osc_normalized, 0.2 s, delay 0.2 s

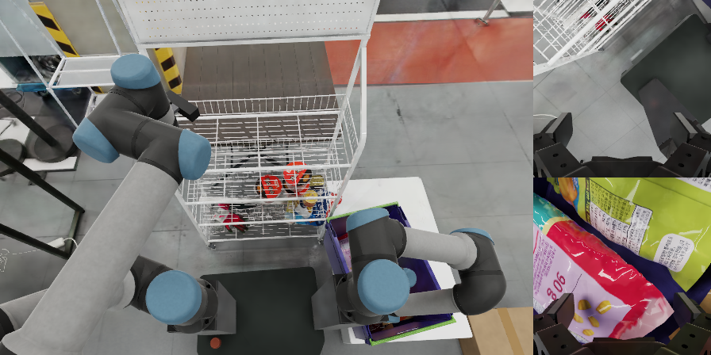R 200 -473 -599, 34 32 -88, -64 -61 -47, 85. L 326 249 314, -2 0 -100, -66 -75 1, 85. Camera -100 27 985, 47 -1 -88, -4 -100 -1

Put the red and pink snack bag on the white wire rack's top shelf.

[0.000, -0.005, 0.093, 0.052, -0.056, 0.002, -0.72, 0.000, 0.000, 0.000, 0.000, 0.000, 0.000, -1.00]
